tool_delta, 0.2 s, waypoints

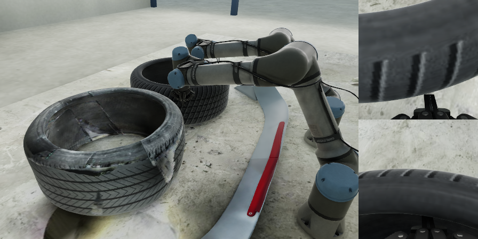R 152 592 1716, 29 72 63, 89 5 -46, 0. L 22 616 1201, 7 95 31, 98 -1 -18, 0. Camera 788, 0 51 86, 100 0 0

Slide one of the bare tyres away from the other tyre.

R498500499500500500500 L500500500501501501499
